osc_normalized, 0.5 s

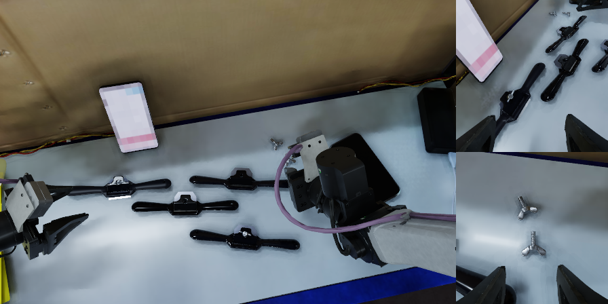R 364 -140 39, 73 14 -67, 19 -98 0, 38. L 349 272 111, 36 -83 -44, -91 -40 1, 53. Camera 112 50 739, 41 -8 -91, -19 -98 0

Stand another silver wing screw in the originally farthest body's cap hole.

[0.003, 0.002, -0.004, -0.001, 0.000, -0.002, 0.16, -0.001, 0.000, -0.002, 0.000, 0.000, 0.000, -0.17]
